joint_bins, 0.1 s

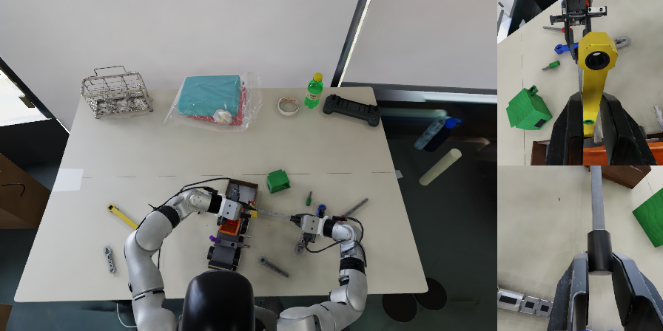R joints -26 -53 15 39 14 -31 64, 318 -207 40, 44 71 -55, 88 -23 41, 18. L joints -93 37 -113 34 -68 -39 -43, 316 -59 122, -7 -89 -45, -86 29 -43, 14. Camera -5 -37 995, 48 -2 -88, -3 -100 1

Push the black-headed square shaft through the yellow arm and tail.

127 128 128 128 128 128 128 0 128 128 128 128 128 128 128 0
